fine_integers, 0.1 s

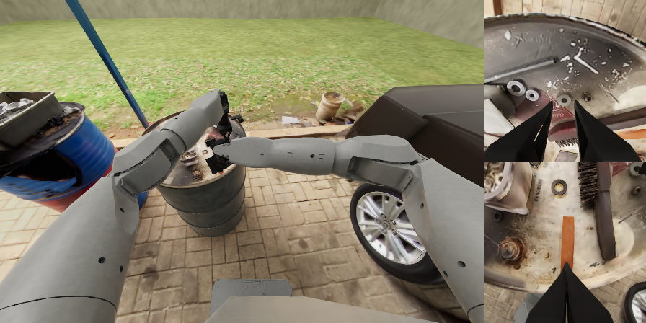R 582 171 28, 36 23 -90, 53 -85 0, 0. L 801 155 24, 2 -6 -100, -95 -31 0, 36. Base. Head 0 51. Camera 159 60 597, 62 1 -78, 1 -100 0
58247,17144,2780,-28396,-8132,-6361,0,80084,15502,2430,25074,-18299,876,3552,0,0,0,0,8957

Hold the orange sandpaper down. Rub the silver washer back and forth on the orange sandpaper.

58273,17088,2393,-28410,-8156,-6400,0,80016,15717,1820,25074,-18299,876,3638,-3,0,-5,0,8950
